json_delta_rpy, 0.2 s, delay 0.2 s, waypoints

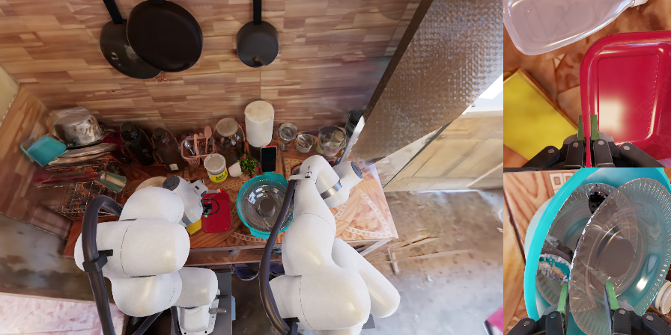R 324 -124 167, 3 58 -81, 7 81 59, 40. L 328 257 57, 1 -16 -99, 3 -99 16, 8. Camera -91 28 1210, 49 0 -87, -5 -100 -2

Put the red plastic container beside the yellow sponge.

{"right": {"position": {"x": -4.9, "y": 2.2, "z": -6.3}, "rotation": {"roll": -0.2, "pitch": -0.9, "yaw": 0.6}}, "left": {"position": {"x": 6.7, "y": 1.7, "z": -12.1}, "rotation": {"roll": 0.6, "pitch": 0.4, "yaw": -0.8}, "grip": 0.00}}
